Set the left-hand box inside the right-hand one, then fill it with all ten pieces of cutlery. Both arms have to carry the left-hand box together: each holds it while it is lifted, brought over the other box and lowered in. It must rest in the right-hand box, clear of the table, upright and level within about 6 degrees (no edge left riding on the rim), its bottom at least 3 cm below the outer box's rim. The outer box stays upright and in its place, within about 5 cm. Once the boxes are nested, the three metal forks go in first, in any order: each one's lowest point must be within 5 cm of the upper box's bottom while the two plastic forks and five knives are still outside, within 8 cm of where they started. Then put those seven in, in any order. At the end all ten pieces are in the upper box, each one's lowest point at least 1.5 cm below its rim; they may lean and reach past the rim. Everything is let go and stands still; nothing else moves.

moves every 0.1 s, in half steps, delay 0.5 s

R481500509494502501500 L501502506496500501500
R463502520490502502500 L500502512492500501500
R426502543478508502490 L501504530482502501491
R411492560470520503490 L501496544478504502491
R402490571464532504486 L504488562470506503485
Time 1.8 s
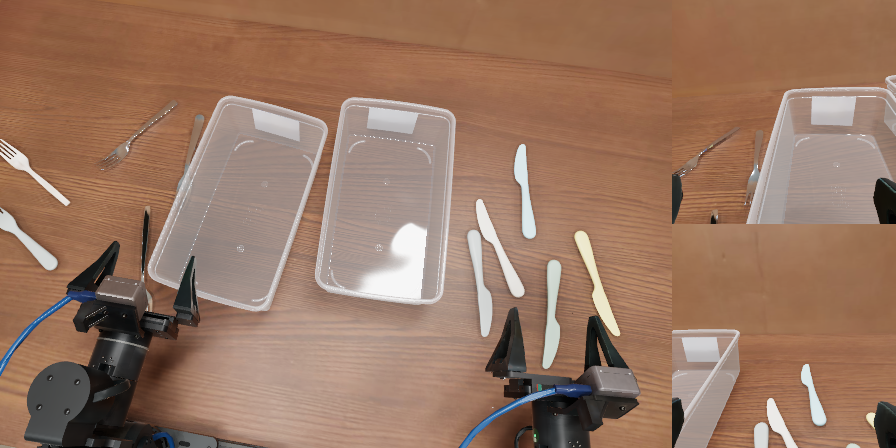C572 R563640268510502599599505490095 L442645288516510598598510483095

R411490576464544504491 L508480574468510503489
R406482579471544509488 L512478581466512504485
R394478581476540512492 L510474585468512503490
R380480581477536518488 L510476584468512503486
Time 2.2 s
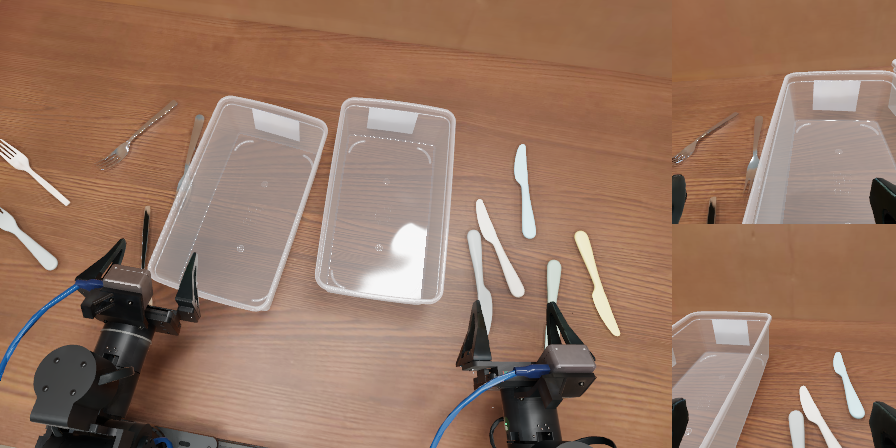C572 R545644274497516599600504502086 L441650291514523596598509484087

R368482585477530520491 L510476585468512503491
R360488584477528522487 L509476580474512504489
R354496585477524522491 L509472576480512503493
R365500575480522524491 L506474562484510503492
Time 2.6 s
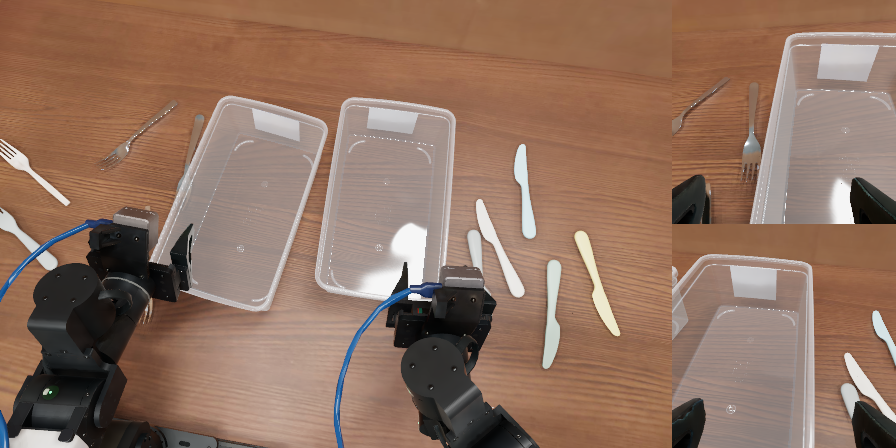C572 R526649287512545588599494489070 L441653302516548586598505480068

R375506566482518523494 L505476556488508502495
R406504544487514520495 L505476544496508501500
R428504530493510517500 L504476536500506500500
R456502514498506512500 L504478524502506500500
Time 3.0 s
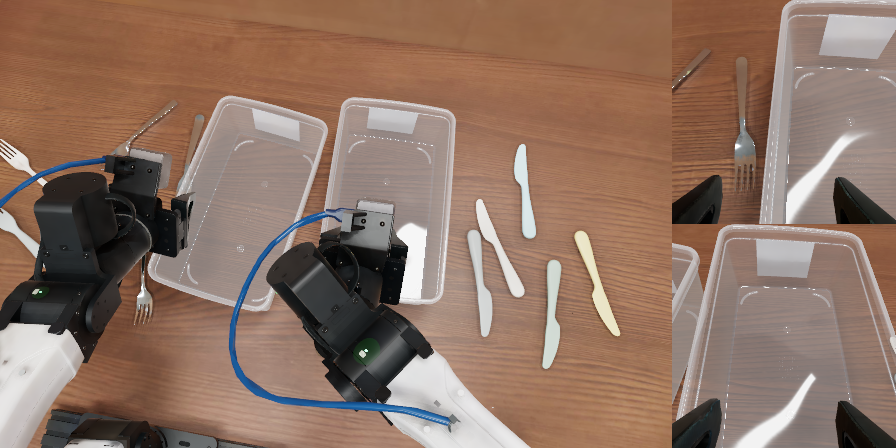C572 R504650300523563574597490479054 L442655313517568571597501476053

R473500507500504510500 L503476520504506499500
R482500501501502506500 L503478516506506499500
R484502501 L503478516506504499500
R486502500 L505478515506504499500
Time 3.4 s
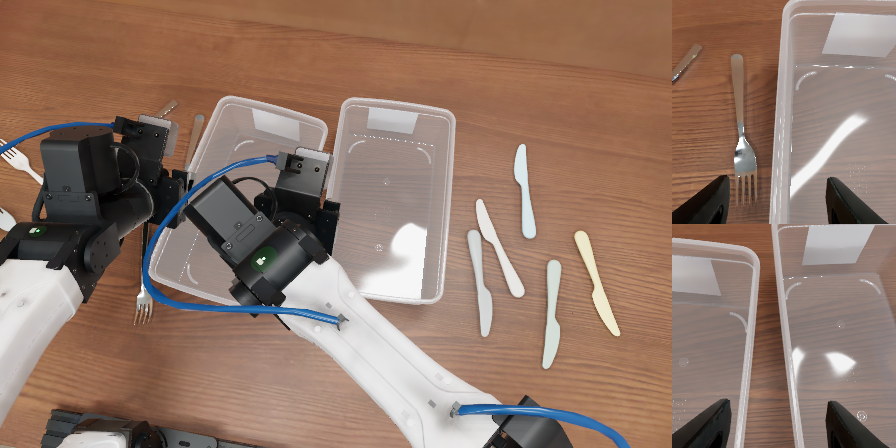C572 R489651309524572565596493472048 L442655318518574564597500474048

R486502500 L505478515506504499500
R488502500 L504482513506504499500
R494502501 L501490508
L501496504
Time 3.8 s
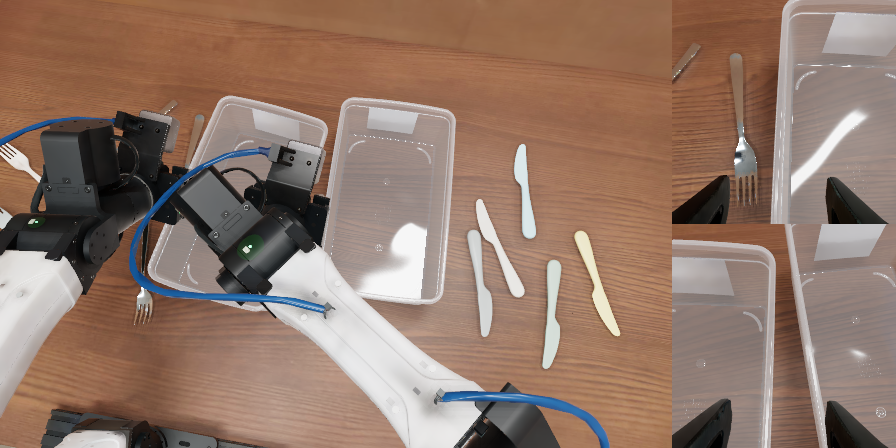C572 R488651309522573565596496471048 L442654319518575564596500474048

L501498504
hold
hold
hold
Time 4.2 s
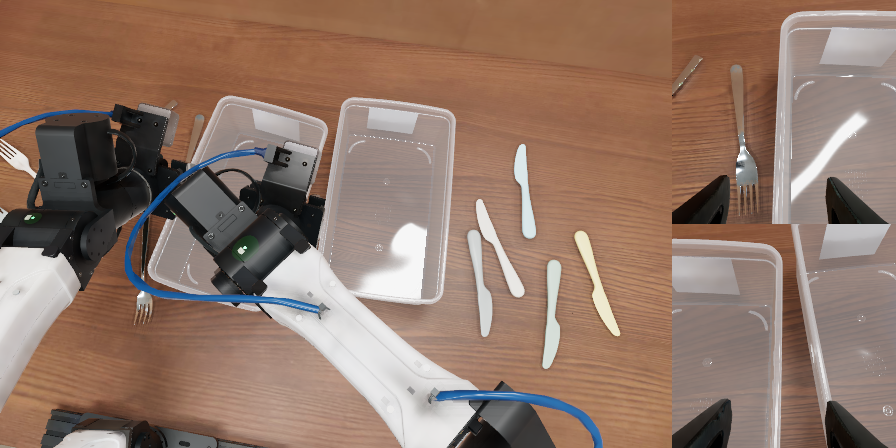C572 R486652309522573565596497471048 L442652320519574565596500472048

hold
hold
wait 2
R502516500500502500489 L504518499500500500495
R504534497500502500489 L508536501500500500495
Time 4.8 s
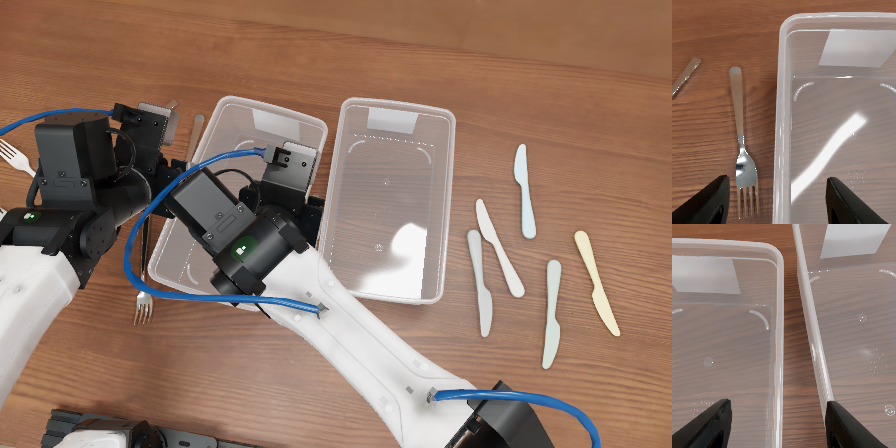C572 R486652309522573565596497471048 L442652321519573565596500472048

R507562495500504498489 L509570494
R514588487497504494494 L509606480488498502500
R514584487495502495500 L508606472484498501500
R514568487495502493500 L504586473486498502500
R511538490 L500554478490496502500
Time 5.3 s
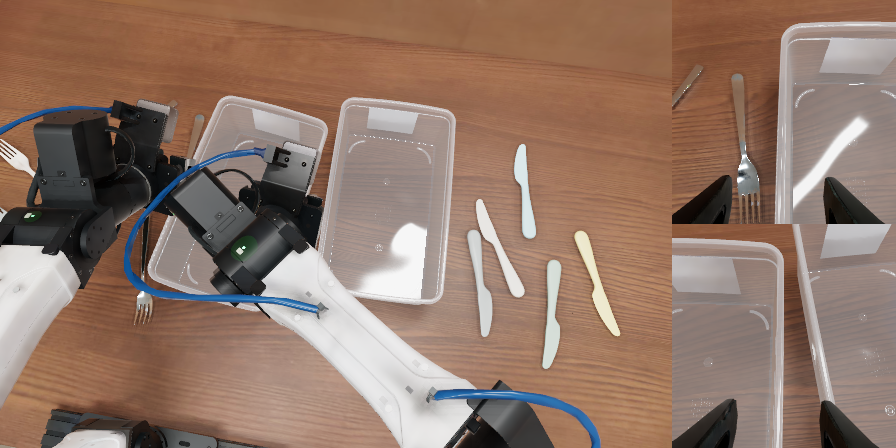C572 R485652310521572566596499471038 L442650324519570569596501472044

R509522490 L498538478490496502500
R509516492 L498532478490496502500
R509516492 L500530478492496501500
R509516490 L500530478492496501500
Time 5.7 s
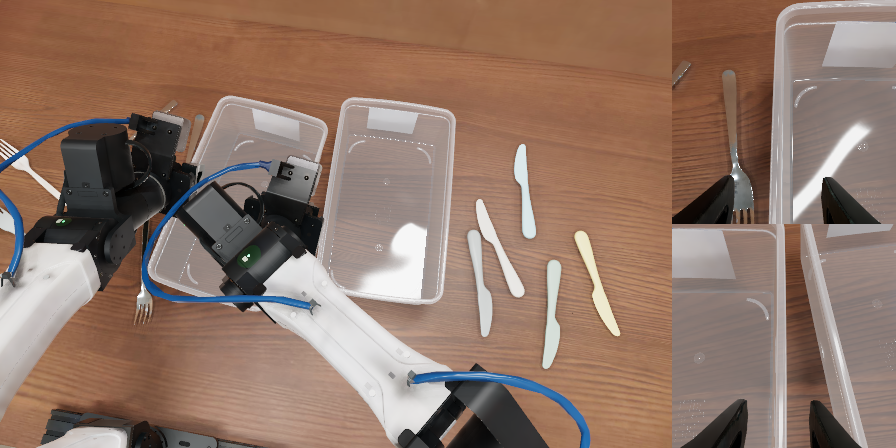C572 R486663309522573565595498470032 L444662324520570568596501471044

R509516490 L500530478490496502500
R507510493500500498480 L499522484492496501468
R504504497502500500480 L498512490496498501468
R504498499502500500491 L499510492496498501484
R504496499 L499506494
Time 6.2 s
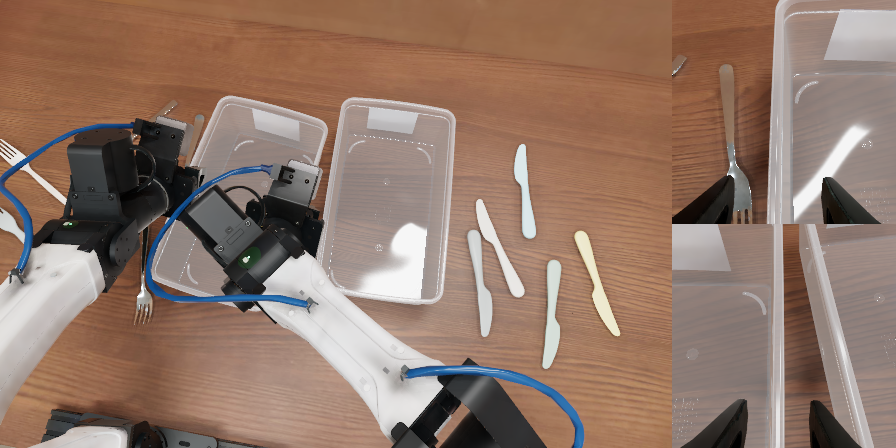C572 R486664309522573565595498469032 L444664323520571568596501471044

R502494500
R502494500
R496494503500500500493 L496500501500502500493
R488494504500500500493 L490500502500502500493
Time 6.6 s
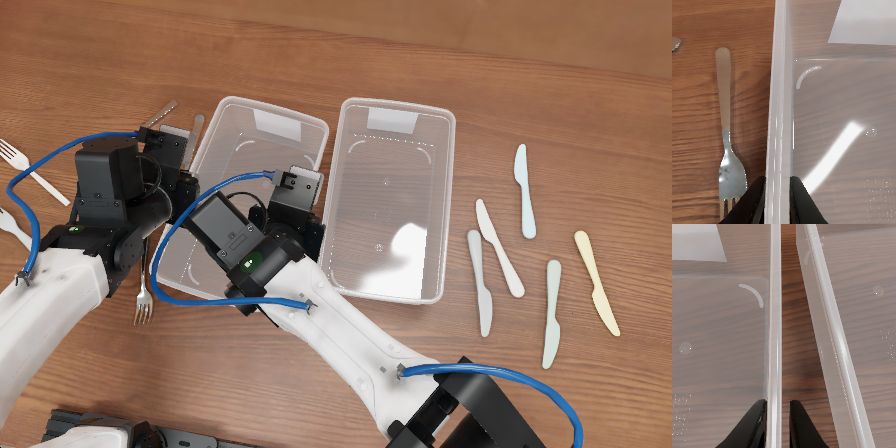C572 R487666308523573564595497469013 L443666321518573566596501472013

R490494504 L490500504
R489494506 L492500503
R489494506 L494500503
R489494506 L494500503
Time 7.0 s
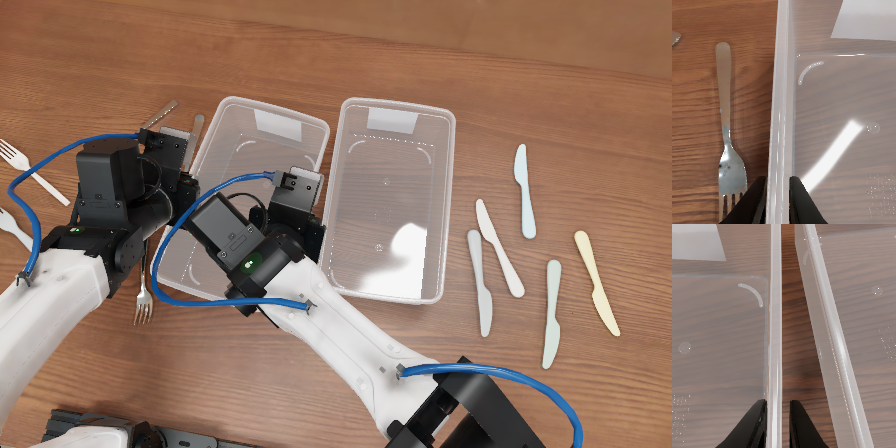C572 R487666308523573565595497469009 L444666321519573566596500472008

R489494506 L494500503
R489494506 L494500503
R491496506 L494500503
R493496505 L496500503
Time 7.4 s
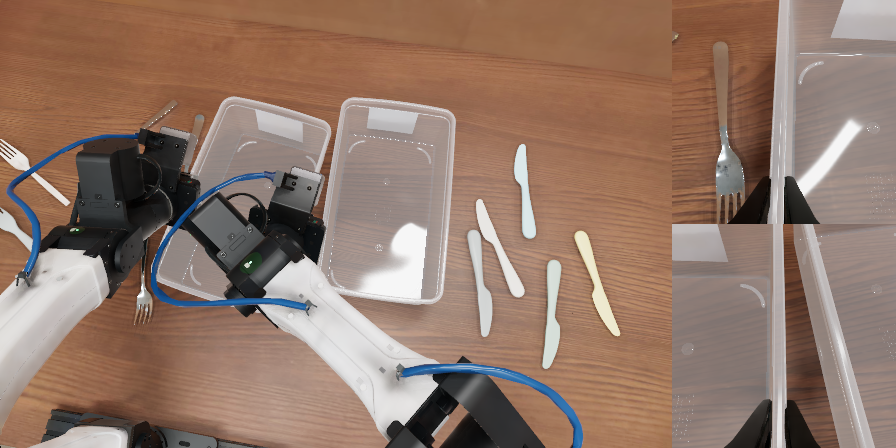C572 R487666308523573564595498468008 L444666321519573565596500472008

R494498503
R496498503
R496498503
R496498503
hold
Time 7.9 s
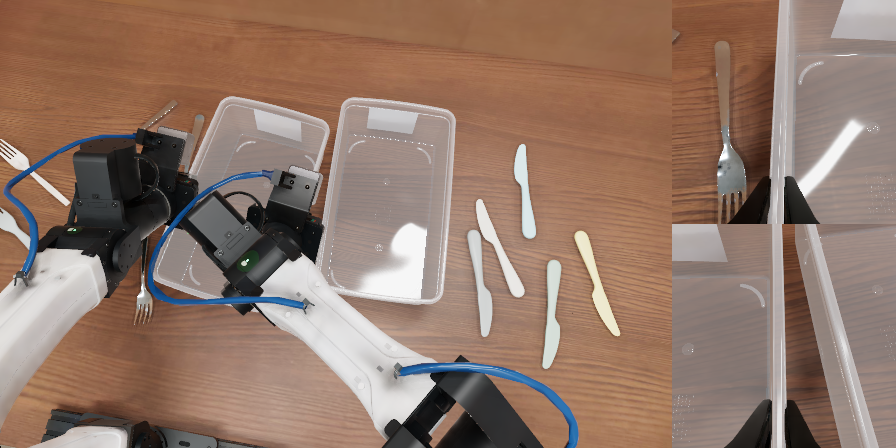C572 R486666309523573564595497468008 L443666321519573565596499473008

hold
hold
R500486500 L500486502
R500472500 L500474502
R500436500 L500436502
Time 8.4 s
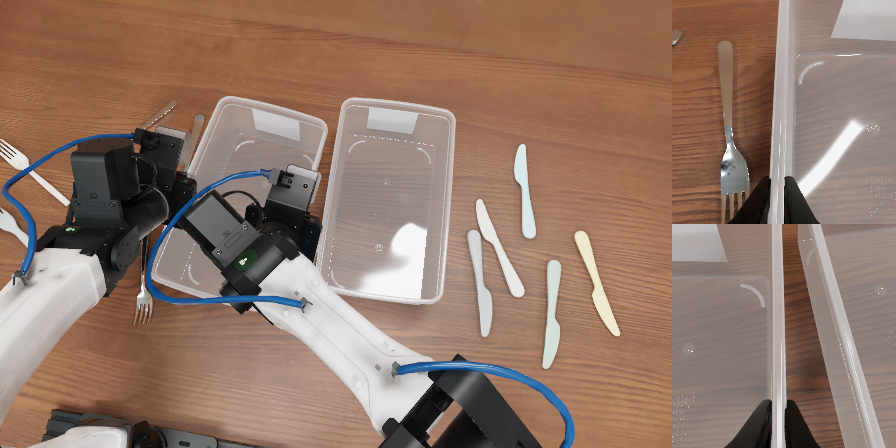C572 R485666309523573564595498469008 L442666321519573566596499473008

R500404502 L502404502
R499372506506500501500 L501368506510500500500
R502354510511502502500 L504344512516500499500
R506352509513502504500 L508340511516502499500
R508358509511502504500 L512346510516502499500
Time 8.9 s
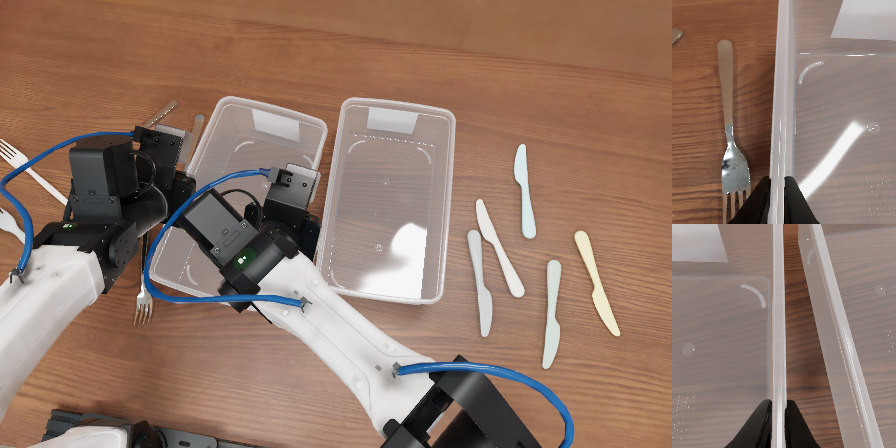C572 R485664308524575562595496469008 L442665321519576562596498472008

R524384508511500504500 L528374508516500499500
R540410509511498502500 L541398505516496499500
R572446506508494501500 L572436496514492500500
R602458505510490498500 L598450492515490495500
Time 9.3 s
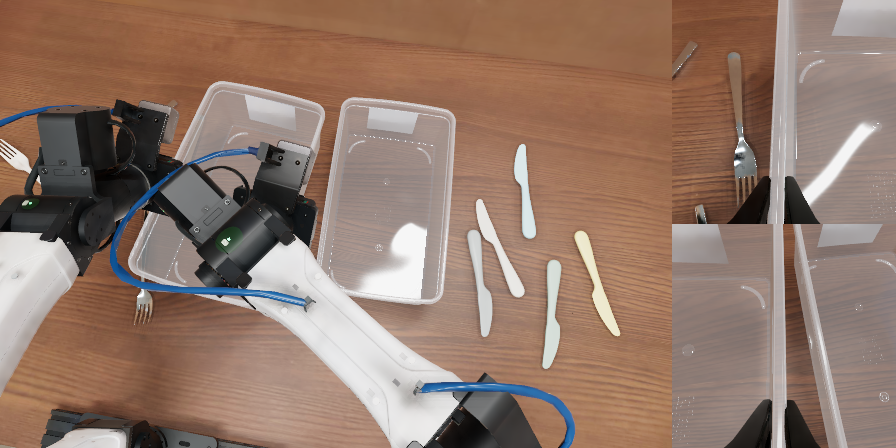C572 R485646308524575561595495469008 L442648321519577561596498473008

R628472503510488496500 L624466487515488493500
R640480501510486496500 L633476484515486491500
R642488499508484497500 L639486483515486491500
R642498499507482495500 L641496482512484490500
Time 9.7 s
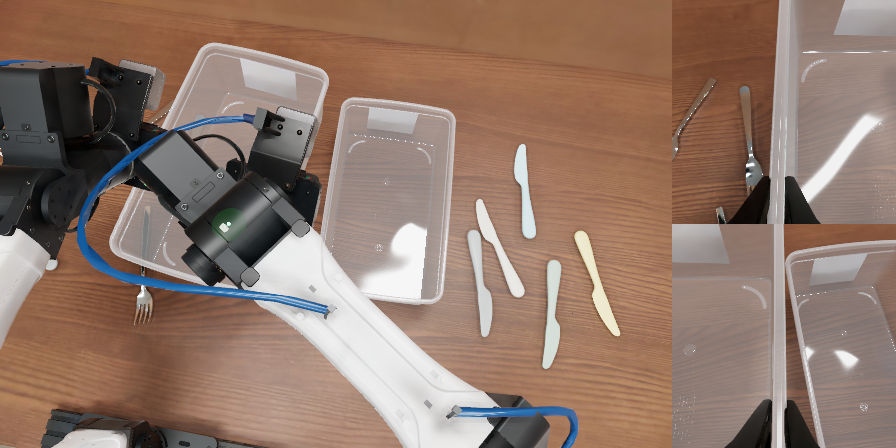C572 R488633310523573565595497469008 L445634323516575564596502474008

R634504500505480495500 L633502484509484490500
R628504499506480497500 L627500485511484490500
R607500498506482497500 L608494488511486492500
R588498495506484499500 L591492487509488492500
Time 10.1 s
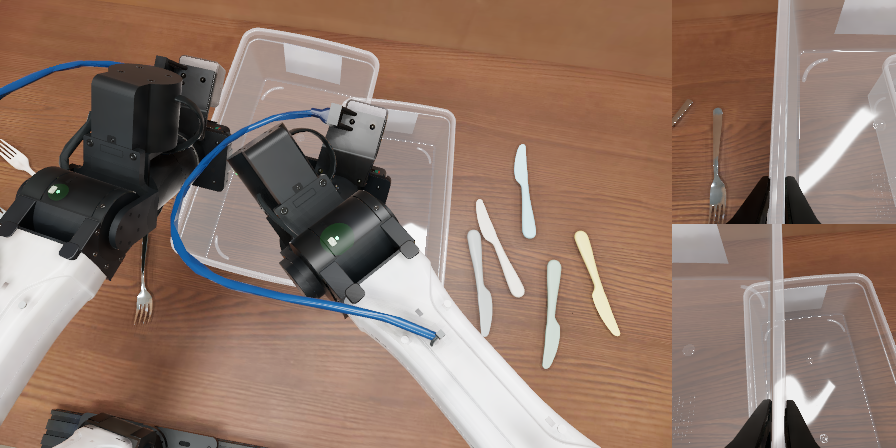C572 R509631312521568571596499473008 L466631322513569571597504477009

R558496494504486501500 L563488489507490493500
R539496491502488502500 L545488490507492495500
R519494491502492502500 L525486492505494495500
R508494488503492504500 L515484491506496497500
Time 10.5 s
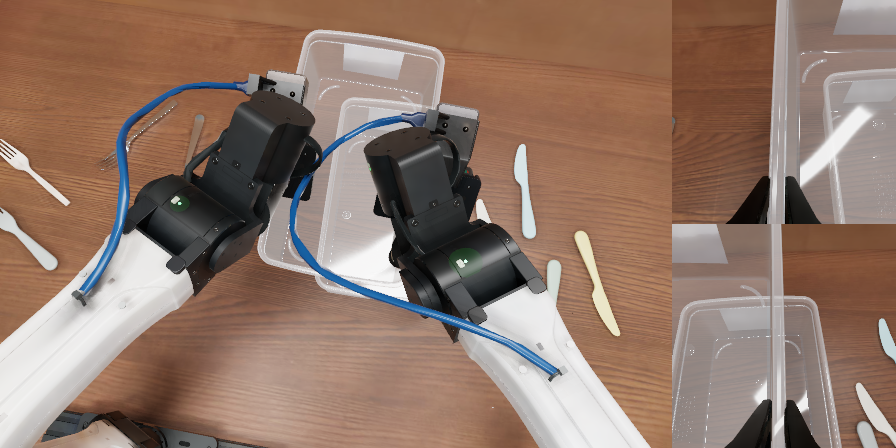C572 R531633313518565574598497479008 L487634321511566574598503483009

R504494489503494504500 L511482492506496497500
R504494487503494504500 L511484492506498497500
R504494487503496504500 L511484494
R504494487503496504500 L509484494
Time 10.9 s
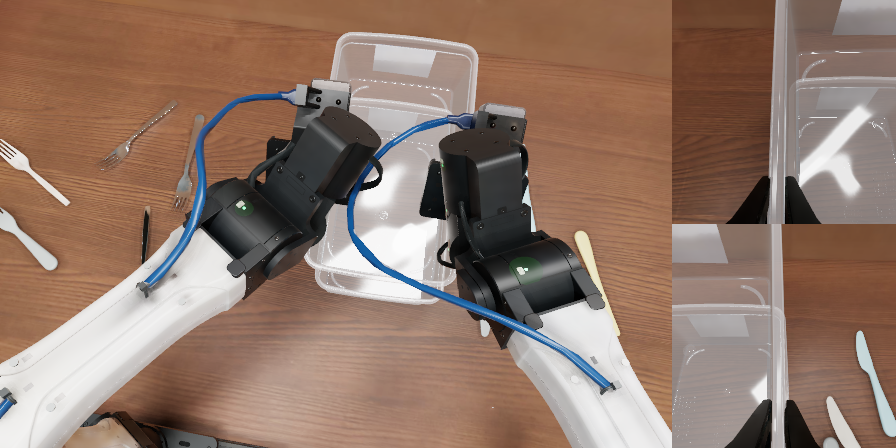C572 R539633314516564575598496482008 L495635321509564576599502486009

R500494490501496504500 L508484497
R499496494 L502486500
R497498496 L498490500
R497502496 L498492500
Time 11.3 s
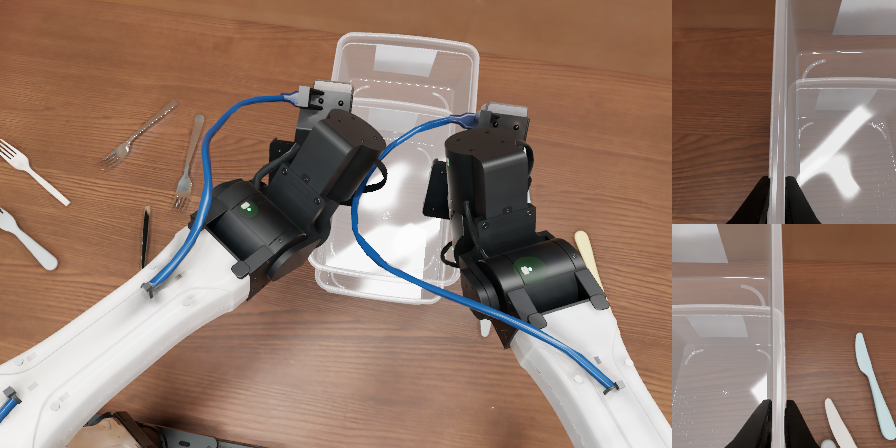C572 R540633314516563576598497483008 L495634320509564576599502486009

R496502499 L496494501
R496502499 L496494501
R496502499 L496494501
R496502499 L496494501
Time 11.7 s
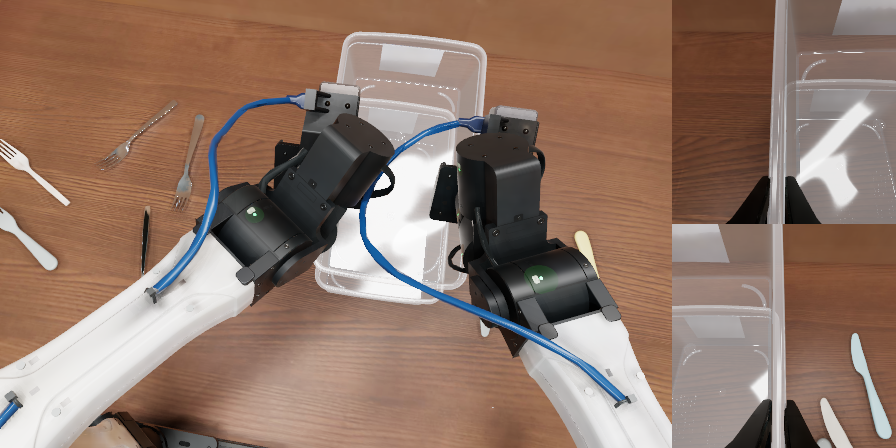C572 R541632313515563576598497483008 L497634320509563577599502486009

L496494501
L496494501
L496494501
L498496500
L498496500
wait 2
R497512496 L498506498
R495520495 L495516497
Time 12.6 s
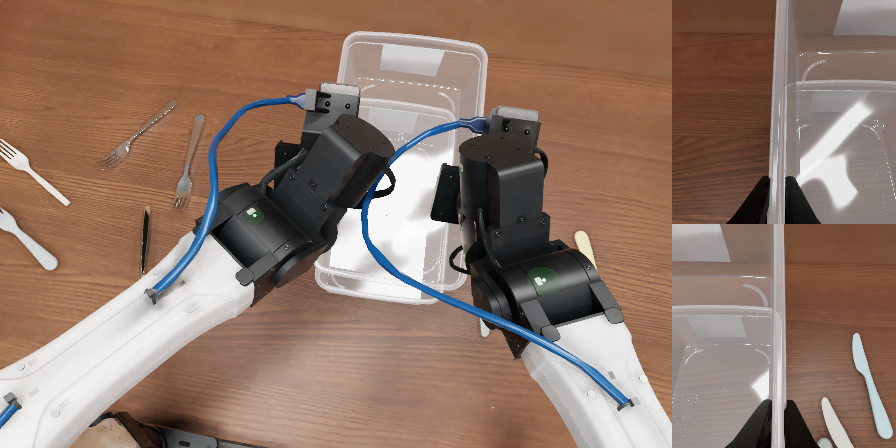C572 R541632313514563576599498483008 L497633320509563577599502486009

R497532492 L495530495
R497542492 L495540493
R497544492 L497542492
R498542490 L497540492
R498534488 L496534488496500501500
R499528484495502497500 L497530484
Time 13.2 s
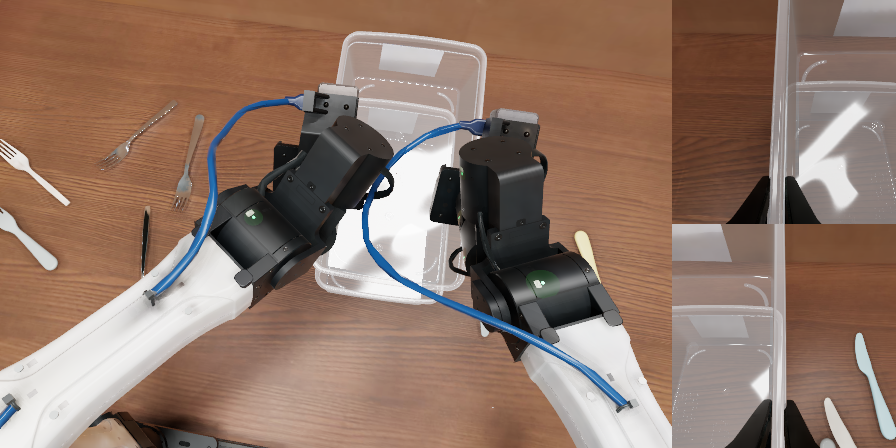C572 R540633313513562577599499484008 L496634320509562578599502487008

R500524488491502497500 L498526488492500499500
R501524492489502498500 L498526490490500500500
R502528498486502498500 L500530498486500500500
R503532506483502497500 L503534506484500501500
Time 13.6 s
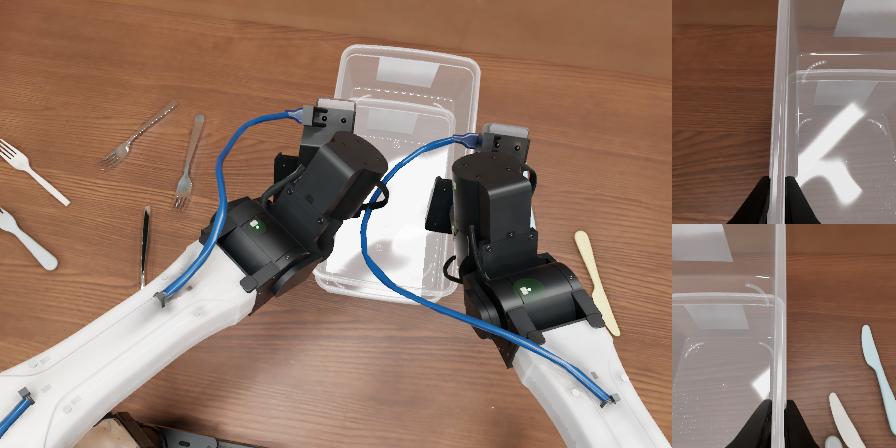C572 R540639312512563577599500484008 L496640319509563577599502487008

R505534517481502497500 L507538515482500501500
R506538525481504497500 L512540522482502501500
R510542523487504496500 L514546520486502498500
R509546517491504497500 L513548516492502499500
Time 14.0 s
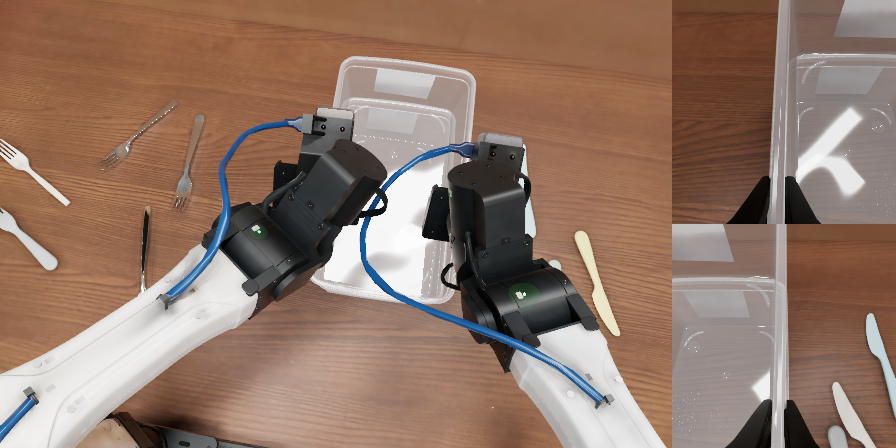C572 R539642310511566575599501485008 L495642317509566575599502486008

R508542513495502497500 L512544512
R510544509495502495500 L509546507
R509542503493502495500 L506546501492502501500
R508540501491502493500 L504544499492502501500
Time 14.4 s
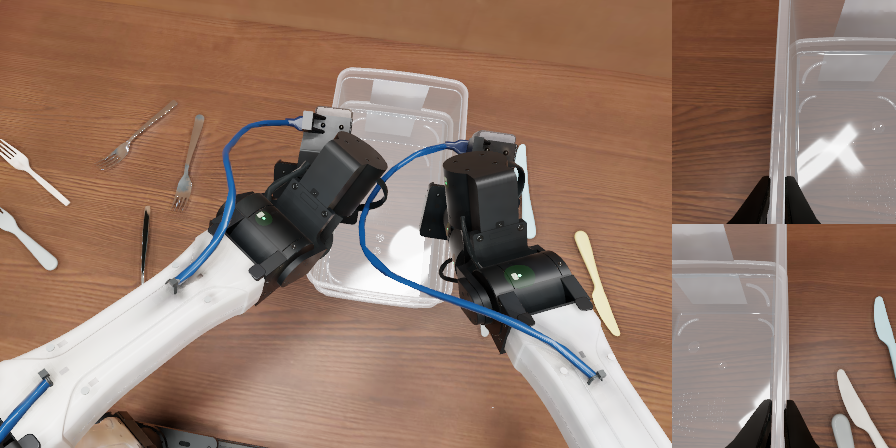C572 R539646311510572569599500485008 L495647318507572569599503487008

R508534501491502493500 L504540499492502501500
R508532501491502493500 L504538499492502501500
R508532501493502493500 L504538499492502501500
R508532501493502493500 L504538499492502501500
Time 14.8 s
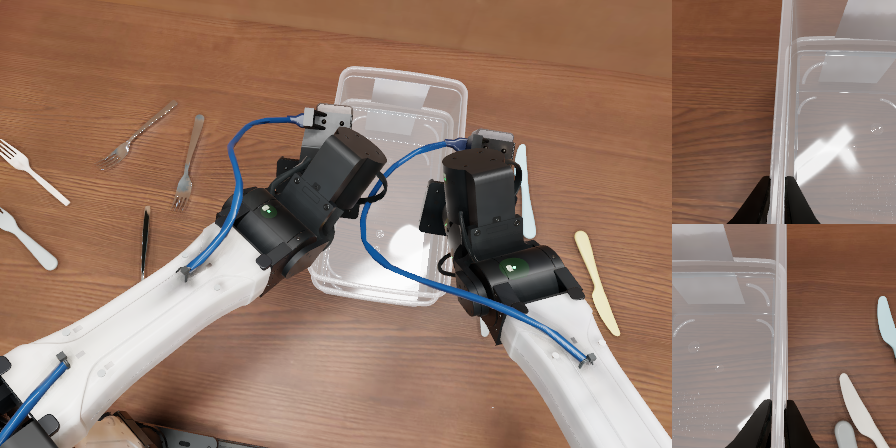C572 R539648313511571570599501484008 L495649320508571570599501488008

R506526499493502495500 L504532497492502501500
R504516499495500497500 L504520497
R504506499 L504508497
R504504499 L502506498
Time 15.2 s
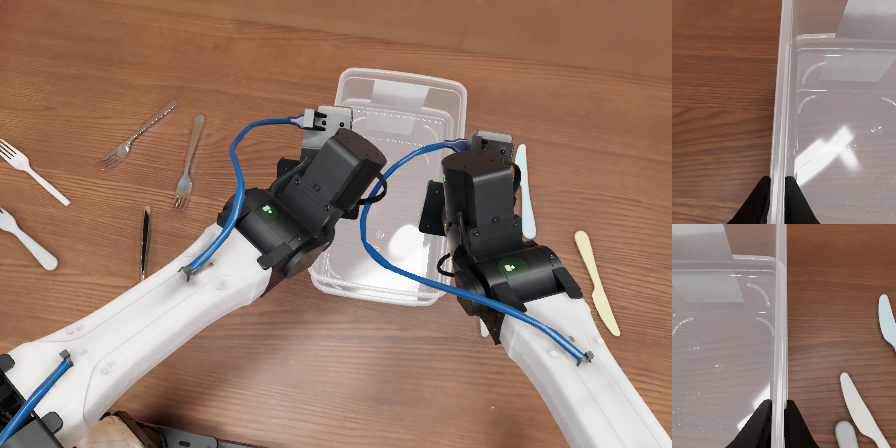C572 R539649313511571569599501484008 L495650320508571570599501488008

R504504499 L502506498
R504504499 L502506498
R504504499 L502506498
R504504499 L502506498
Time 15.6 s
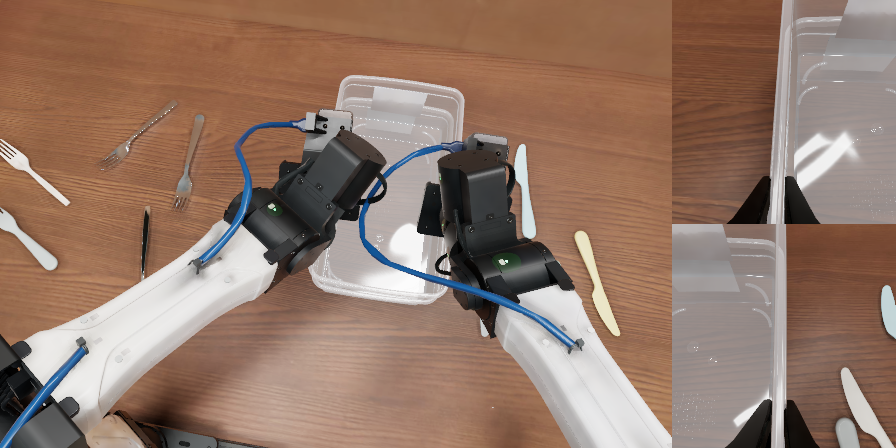C572 R539652313511573568599500484008 L495653320508573568599501488008

R504504499 L502506498
R504504499 L502506498
R504502499 L502506498
R502502500 L502504498
L502504498
L502504498
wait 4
R502502500500500498525 L500502498500502502524
R502502500500500498525 L500502498500502502525
R502496500502504502515 L500498498502500500515
R498482502505508507500 L496486501503496495500
R499480504508508509500 L496484503503496495500
R497480505508508509500 L496484503503496495500
R497480505508506509500 L496484503503496495500
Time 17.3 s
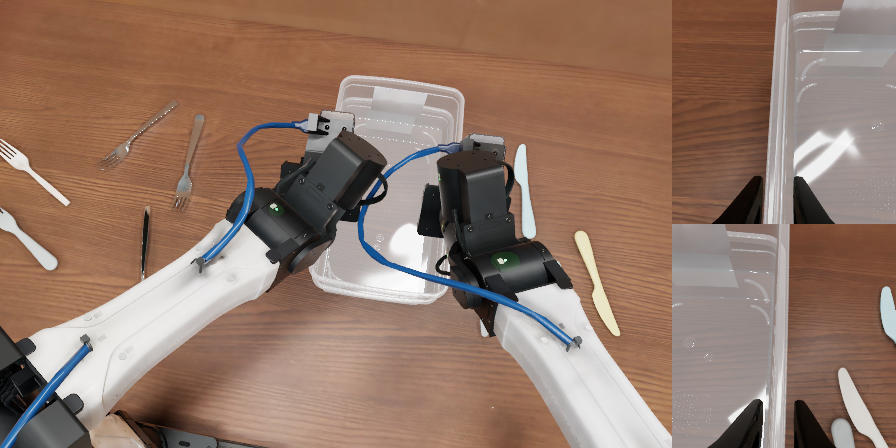C572 R540655312513574566599494487031 L496655320508574567599503485031

R497482505507504507500 L496484503503496495500
R497460505505502505500 L496464503503496495500
R497440505505500503500 L496444503503496495500
R495404507507500503500 L501406504505498495500
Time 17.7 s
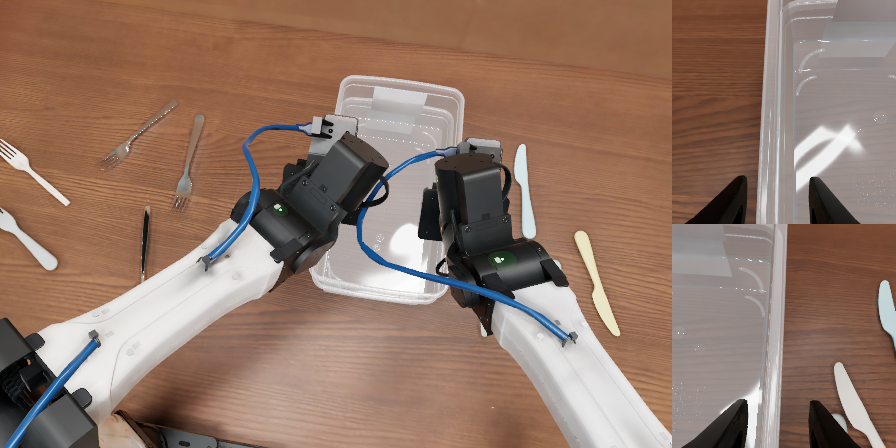C572 R540655312513575565599495486032 L496656319508574566599504485032

R494374511509500503500 L508368513509498492500
R500378500507498503500 L497366519509498492500
R506394489505496503500 L483382521507498491500
R528438447494490503505 L439432524497498494500
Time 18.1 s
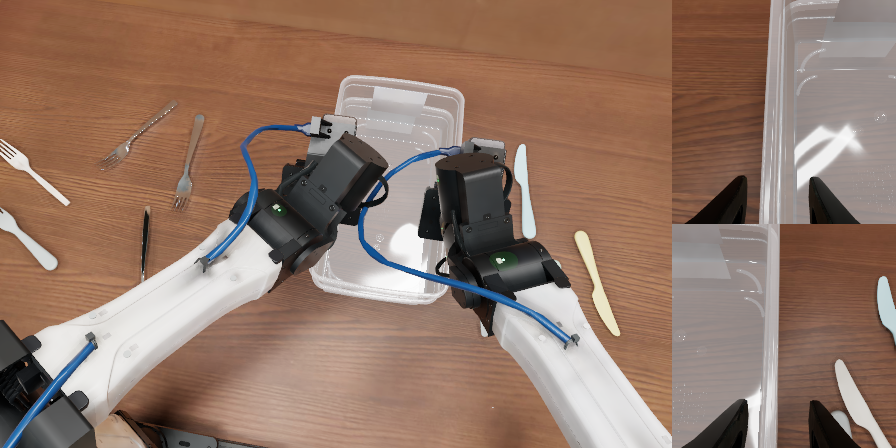C572 R541653311514576564599496484032 L495655318506576565599504485032

R542470414485484505505 L402470533489498498500
R555504393476480504506 L372506536482500499506
R553538384470476503500 L366530533478506500506
R540582398464470504506 L366562523472510503507
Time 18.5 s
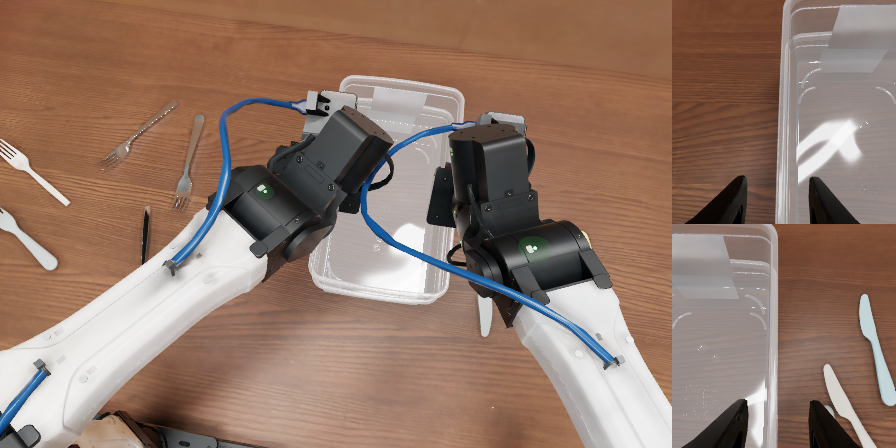C572 R541636310514576564599496483032 L494638318507575566599503486032

R530610412462468504500 L369582518468514503500
R516620437466468506505 L375588517468514503505
R506618450470470505500 L378594521466514502500
R499586472481474505500 L393600518466516502500
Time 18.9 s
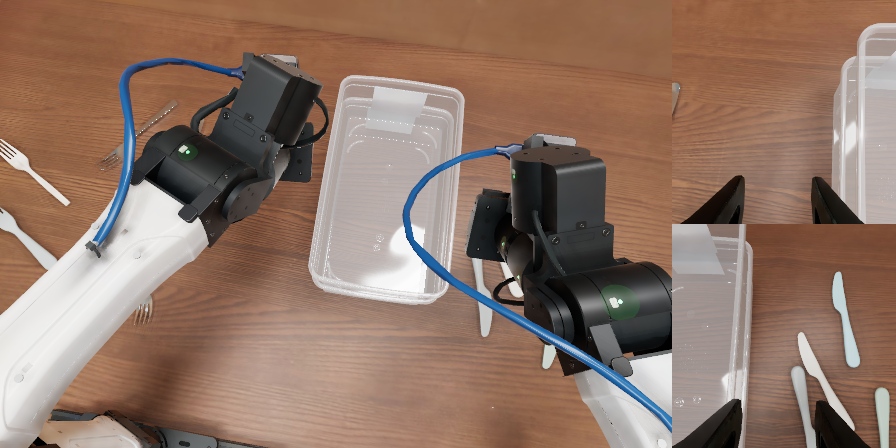C572 R551633294511581557599496486039 L473636325503579561600501494037

R497564480485480505500 L409590515470516501500
R496540490490484504500 L441560514480516499500
R495530495490488504500 L464536514488514498500
R495520497492490503500 L487514516495512497500
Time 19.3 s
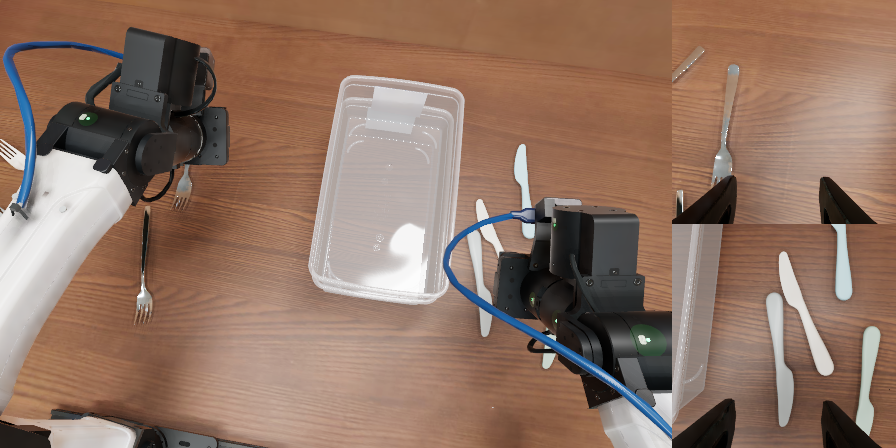C572 R557650281505591542600496496045 L448646330500587550600502496043

R496518499495492505500 L497502517499510496500
R498516498495494505500 L500500514499508496500
R498516498495494505500 L500502514
R495516497494494503500 L498502512
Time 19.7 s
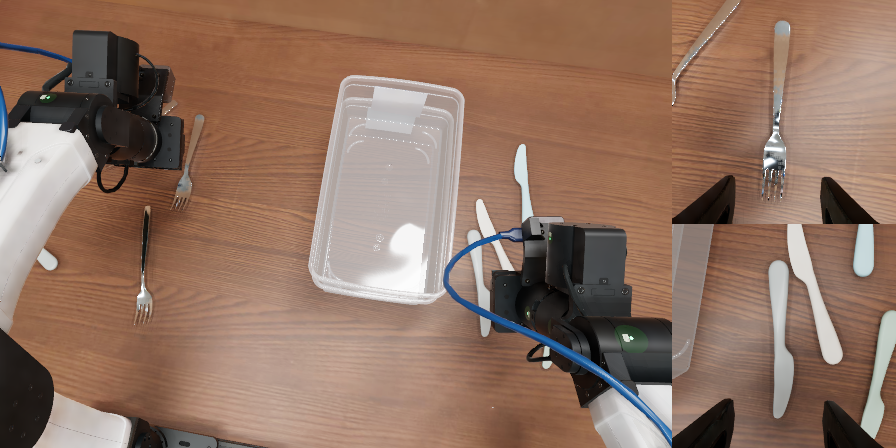C572 R557656279503592538600496502045 L435659330500593536600502493043

R495510497 L498502512
R498506498 L499504508
L501502506
hold
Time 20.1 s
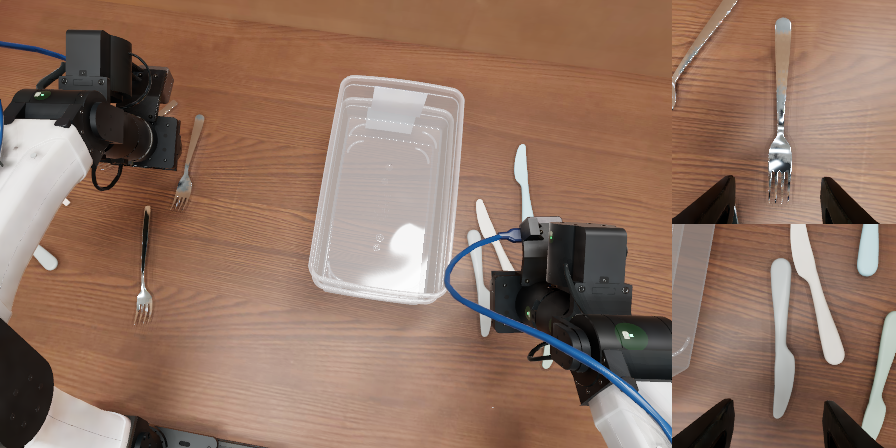C572 R557657279501593537600497503045 L434659330502593536600502490043

hold
hold
hold
hold
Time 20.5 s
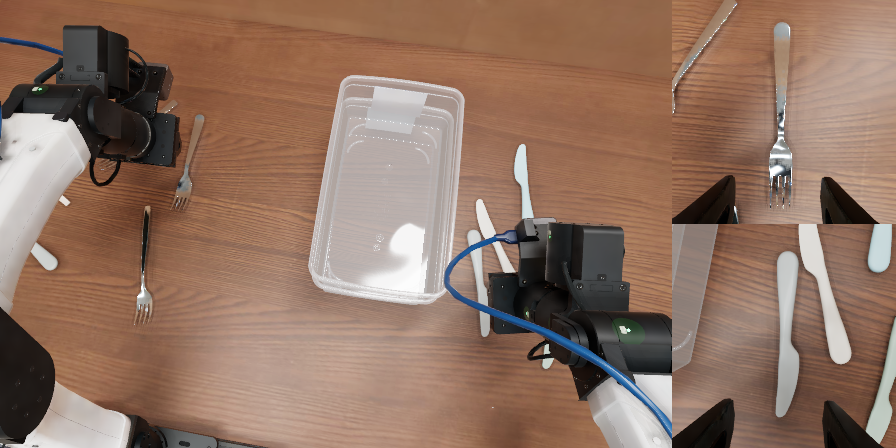C572 R556658279499593536600498506045 L434659332504593536599500489043

L501522506
L502542512
L506588523500498502500
L510628525496496501500
L510644512488496502500
L507638505486496502500
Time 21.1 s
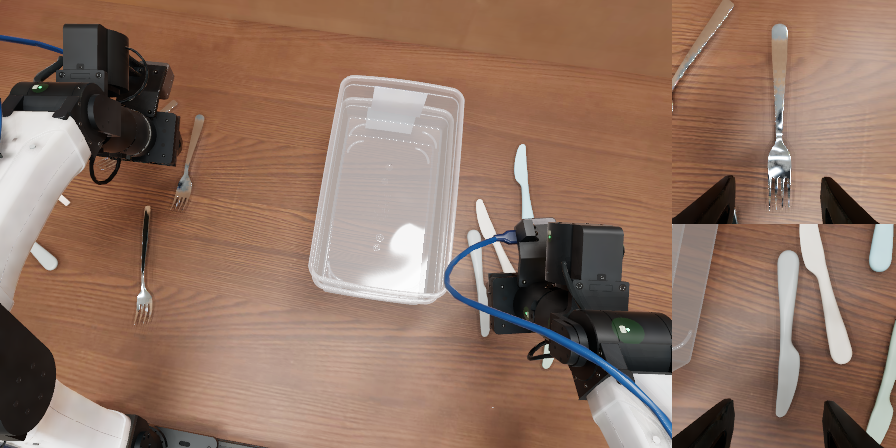C572 R556658279499593536600498506045 L434659332504593536599500489043

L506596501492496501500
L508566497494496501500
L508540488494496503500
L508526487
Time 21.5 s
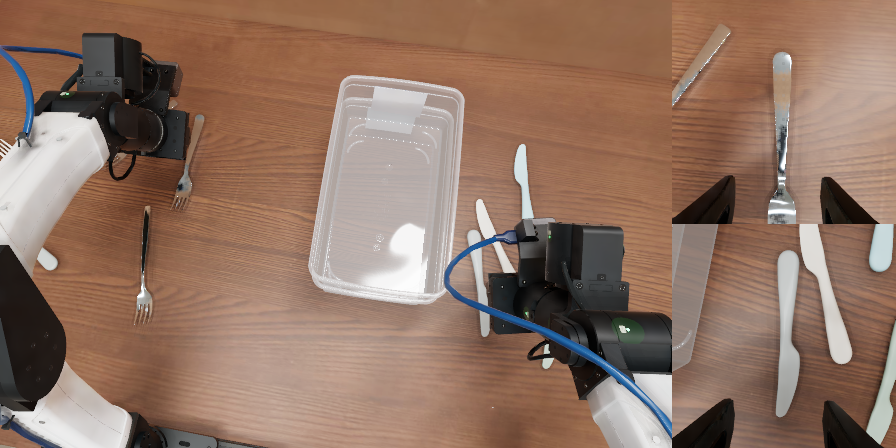C572 R556658279499593536600498506045 L434674340504592539599500489043

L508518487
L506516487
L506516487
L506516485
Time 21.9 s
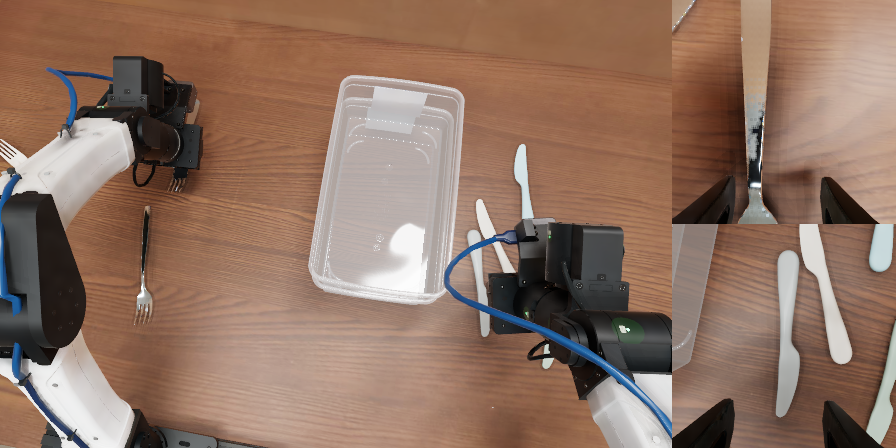C572 R556658279499593536600498506045 L434685342504593537599500490043

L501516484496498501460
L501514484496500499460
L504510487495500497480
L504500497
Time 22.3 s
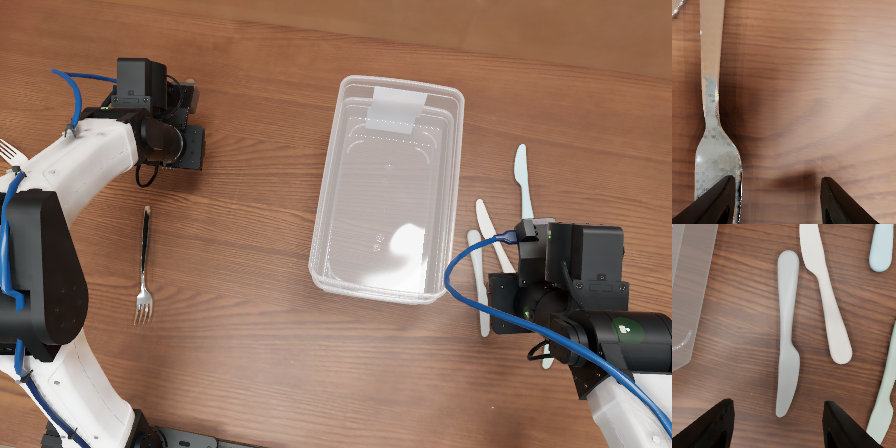C572 R556658279499593536600498506045 L435685343503593538599501490043

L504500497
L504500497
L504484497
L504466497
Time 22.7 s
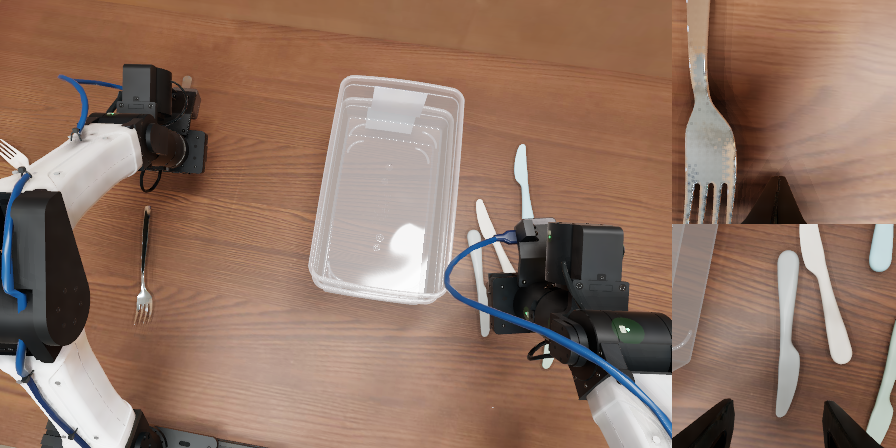C572 R556658279499593536600498506045 L435687341501593536600502491000

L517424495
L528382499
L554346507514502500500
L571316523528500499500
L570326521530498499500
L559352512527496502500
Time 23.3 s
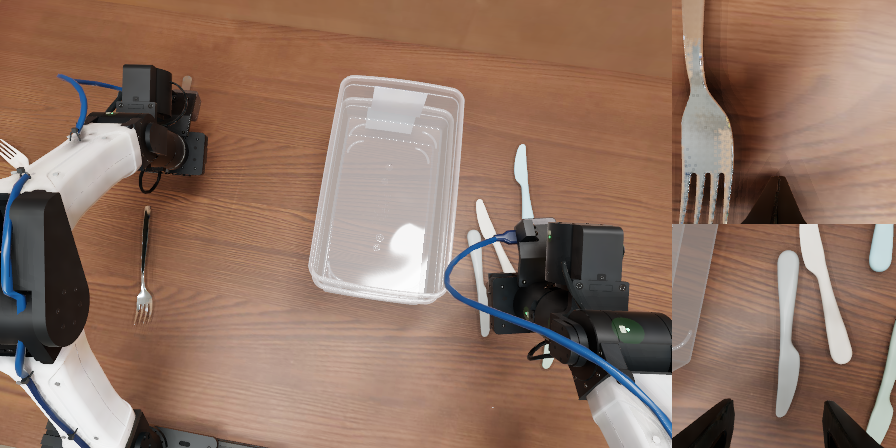C572 R556658279499593536600498506045 L435687337502596529600500491000

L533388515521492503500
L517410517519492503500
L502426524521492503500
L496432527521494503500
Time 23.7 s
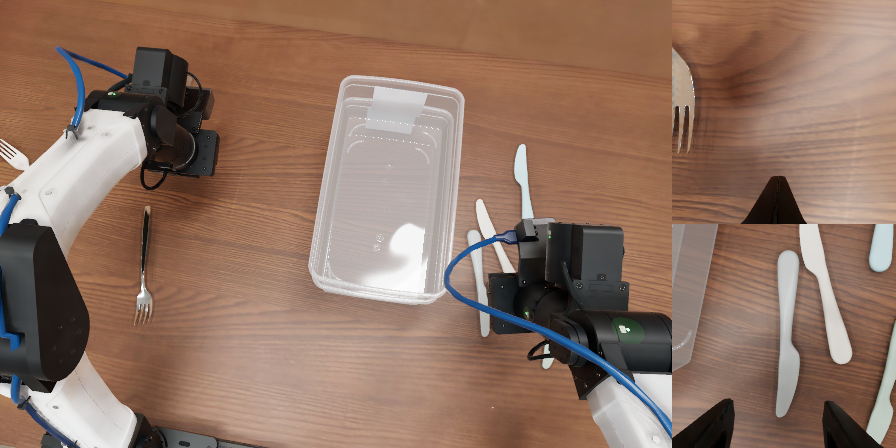C572 R556658279499593536600498506045 L447670332505596527599498487000

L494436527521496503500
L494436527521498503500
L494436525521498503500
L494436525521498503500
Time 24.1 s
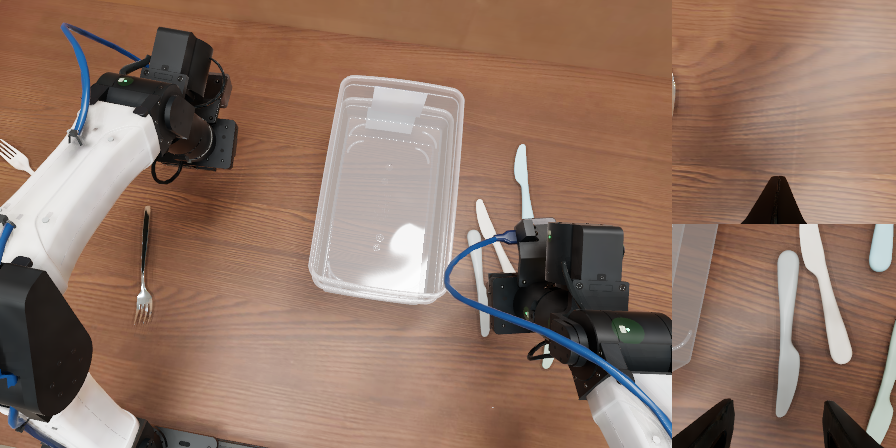C572 R556658279499593536600498506045 L453664330504596527599499489000

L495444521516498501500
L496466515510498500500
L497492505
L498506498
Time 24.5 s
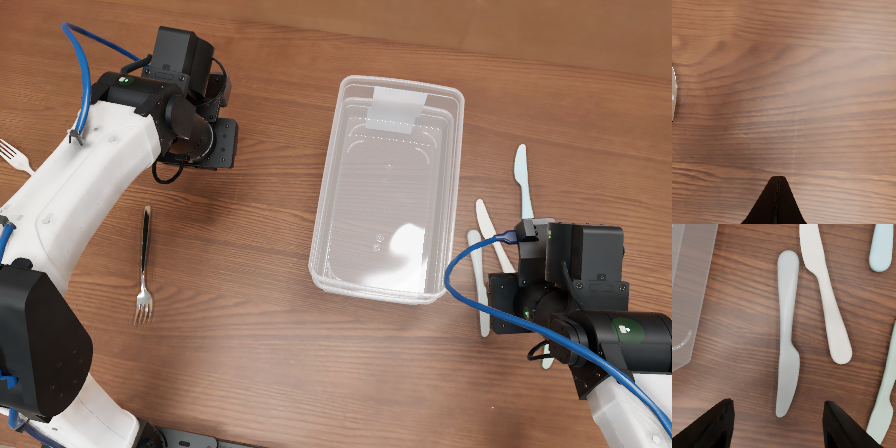C572 R556658279499593536600498506045 L453662330504596528599499490000

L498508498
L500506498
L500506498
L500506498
